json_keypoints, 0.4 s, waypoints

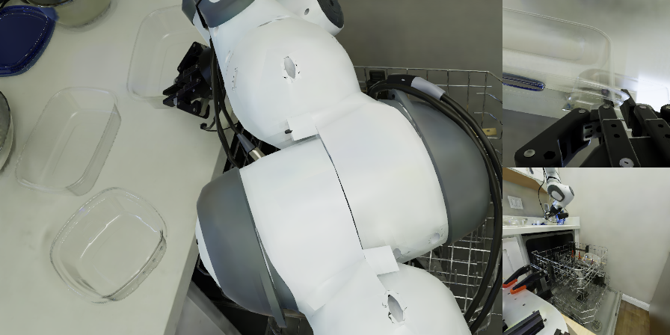R 599 437 73, -1 86 -51, -97 -13 -20, 15. Camera -4 0 856, 49 29 -82, 14 -96 -26
{"arm": {"points": [600.4, 334.1, 135.0, 616.3, 439.2, 76.7, 582.6, 434.8, 69.9]}}

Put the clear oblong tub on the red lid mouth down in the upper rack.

{"arm": {"points": [594.0, 325.5, 166.1, 599.8, 429.2, 105.1, 580.1, 426.2, 101.7]}}
